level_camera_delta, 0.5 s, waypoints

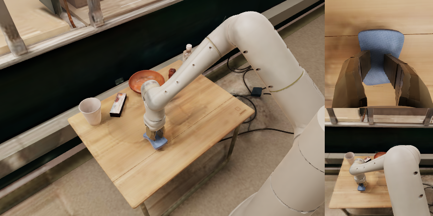R -28 904 664, 0 100 0, -78 0 -63, 64. Camera 952, 0 73 69, 100 0 0

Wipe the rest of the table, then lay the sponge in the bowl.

R395502385500498500461
